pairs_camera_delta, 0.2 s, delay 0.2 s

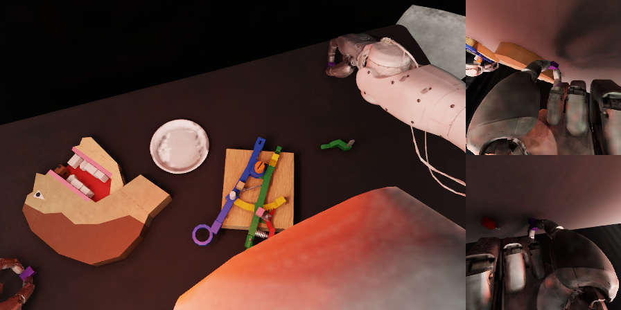R 245 -227 931, -22 20 95, -32 91 -27, 6, tips -46 -86 191, -46 -102 194, -28 -77 96, -8 -81 89, 9 -88 81. L -410 237 725, 26 -8 96, -77 -61 16, 12, tips -49 82 191, -48 104 192, -29 79 95, -10 81 92, 9 87 82. Camera 801, 0 -37 -93

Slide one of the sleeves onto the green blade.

R: position x=+0 y=-4 z=-11 rotation rx=+0.0 ry=+0.1 rz=+0.1 grip=-6 thumb thumb_x=+0 thumb_y=+1 thumb_z=+0 index index_x=+0 index_y=+1 index_z=+0 middle middle_x=+0 middle_y=+0 middle_z=+0 | L: position x=+0 y=+0 z=+0 grip=-12 thumb thumb_x=+0 thumb_y=+0 thumb_z=+0 index index_x=+0 index_y=+0 index_z=+0 middle middle_x=+0 middle_y=+0 middle_z=+0
